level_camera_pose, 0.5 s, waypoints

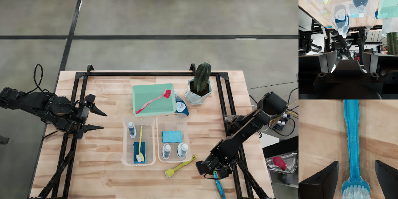R 324 1010 78, 9 94 -33, -97 0 -25, 41. L -198 750 248, 87 47 -12, 15 -3 99, 49. Camera 1043, 0 91 42, 100 0 0
R581752270509594467403500475041 L450687312587547488515497599049

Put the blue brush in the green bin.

R582756269509594467403500475041 L450687312587547488515497599050
